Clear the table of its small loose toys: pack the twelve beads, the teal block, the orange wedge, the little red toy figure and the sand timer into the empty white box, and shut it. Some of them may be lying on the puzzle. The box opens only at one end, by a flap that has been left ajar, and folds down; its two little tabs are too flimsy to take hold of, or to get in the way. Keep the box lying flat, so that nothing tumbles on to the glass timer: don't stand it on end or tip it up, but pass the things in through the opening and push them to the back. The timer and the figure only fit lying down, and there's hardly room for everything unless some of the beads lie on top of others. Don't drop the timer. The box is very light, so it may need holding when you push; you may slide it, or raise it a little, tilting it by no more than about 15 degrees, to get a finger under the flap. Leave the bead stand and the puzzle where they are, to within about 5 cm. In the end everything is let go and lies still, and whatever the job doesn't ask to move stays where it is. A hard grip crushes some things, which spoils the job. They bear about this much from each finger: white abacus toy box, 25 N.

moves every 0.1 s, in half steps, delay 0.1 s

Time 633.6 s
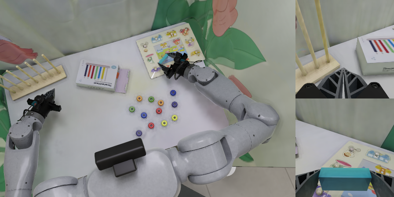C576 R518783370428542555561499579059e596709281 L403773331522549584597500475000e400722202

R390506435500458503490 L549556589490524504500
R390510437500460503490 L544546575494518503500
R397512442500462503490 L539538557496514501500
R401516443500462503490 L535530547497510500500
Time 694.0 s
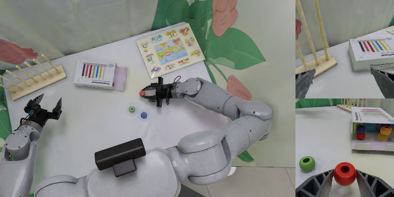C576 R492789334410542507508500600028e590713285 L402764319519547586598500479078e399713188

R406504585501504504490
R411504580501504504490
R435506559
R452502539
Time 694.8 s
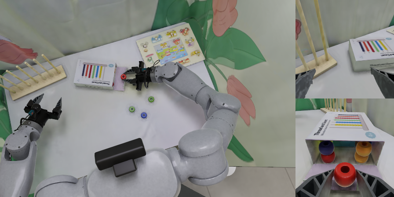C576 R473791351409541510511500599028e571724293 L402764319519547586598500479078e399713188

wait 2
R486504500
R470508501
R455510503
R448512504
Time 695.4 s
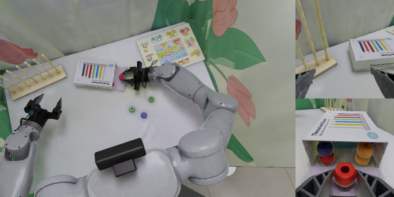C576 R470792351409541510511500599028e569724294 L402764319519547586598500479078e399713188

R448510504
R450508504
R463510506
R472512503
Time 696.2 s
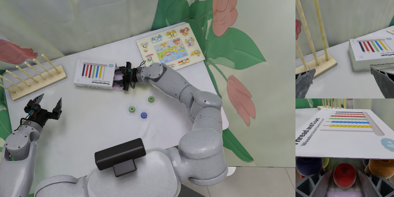C576 R458797353409540510511500599035e557728296 L402764319519547586598500479078e399713188

hold
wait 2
R517494497
R533490496
R559486495
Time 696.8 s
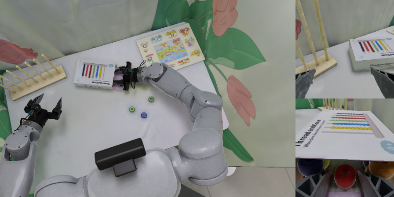C576 R460795352409540510510499599035e561727296 L402764319519547586598500479078e399713188

R575480493
R593474486
R606472479
R610486455499500496508
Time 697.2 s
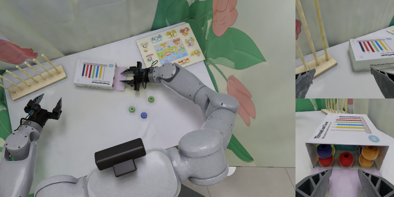C576 R476789349409539510510499599035e575722292 L402764319519547586598500479078e399713188

R608498435499498496508
R603506423499496499505
R602508424e568462449
R594510427497498497500e558462454
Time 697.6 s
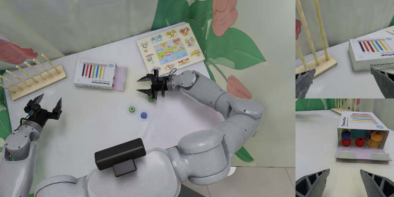C576 R496788336408540508508499600041e590714284 L402764319519547586598500479078e399713188

R586510428497496497500
R567508448
R548506466
R521502482
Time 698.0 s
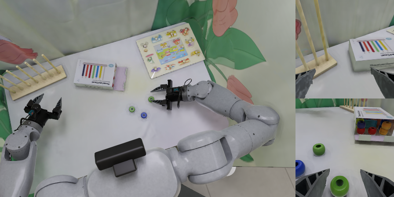C576 R508789325409540506506500600041e598708278 L402764319519547586598500479078e399713188

R507502493
hold
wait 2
R494516500
R487530501
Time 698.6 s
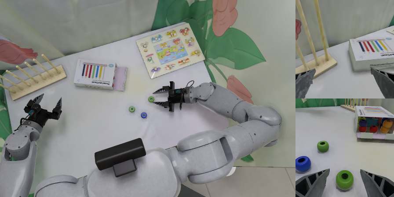C576 R510791324409541506506500600041e598708278 L402764319519547586598500479078e399713188

R483536503
R483532503
R487520501500498500493
R493510501500498500493
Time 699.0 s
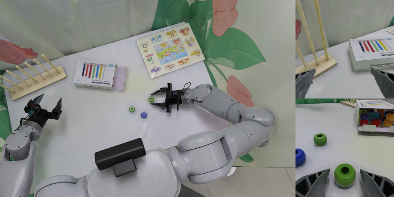C576 R507797324409541505506500600039e595713278 L402764319519547586598500479078e399713188

R499504504501500501478
R500504500500500500482
R499482501500500500490
R497460503500500500490
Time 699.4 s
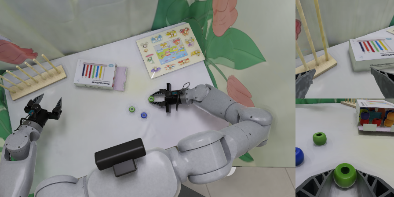C576 R506796324409540505506500600028e594714279 L402764319519547586598500479078e399713188

R466460531501502504490
R432470559501504510490
R399478577501504516490
R392486585503504514490
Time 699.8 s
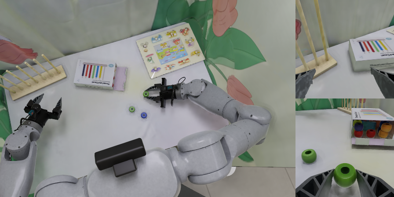C576 R495791333407536507507501600028e589717282 L402764319519547586598500479078e399713188

R392488585503504514490
R395488582503504514490e397556535
R419492561501504513490e415540525
R440490542500504511490
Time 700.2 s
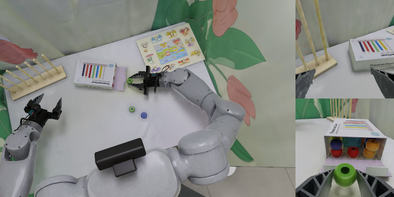C576 R476789348404527510510500599028e574726288 L402764319519547586598500479078e399713188

R473496521
R489496508
hold
hold
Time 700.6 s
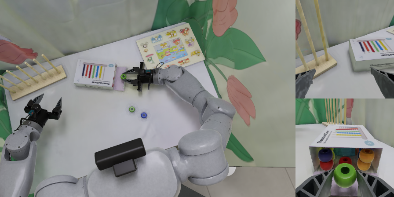C576 R473789351404526510511500599028e567728290 L402764319519547586598500479078e399713188

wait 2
R479500504
R459502507
R439502507
R435504508
R443504505
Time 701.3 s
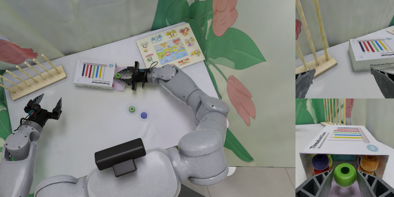C576 R463790352404526510511500599028e561730292 L402764319519547586598500479078e399713188

R456506504
R475506503501500499514
R487502501501500499506
hold
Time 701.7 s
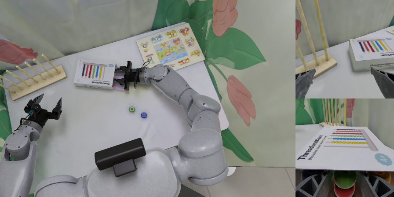C576 R457791353404526510511500599036e555730293 L402764319519547586598500479078e399713188

hold
hold
hold
R520500497
R538500496
